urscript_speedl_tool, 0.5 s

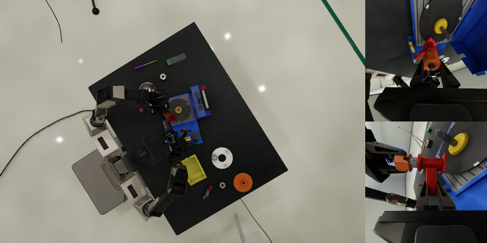R -97 1369 67, -29 28 92, 42 90 -14, 22. L -105 1305 127, 40 89 -24, 89 -30 35, 38. Camera 1459, 0 100 6, 100 0 0

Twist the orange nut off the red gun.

speedl(in_tool([0.000, 0.000, 0.000, 0.00, 0.01, 0.00]), a=5) # right
rq_move(255) # right
speedl(in_tool([0.000, 0.000, -0.016, 0.00, 0.00, 0.00]), a=5) # left
rq_move(255) # left
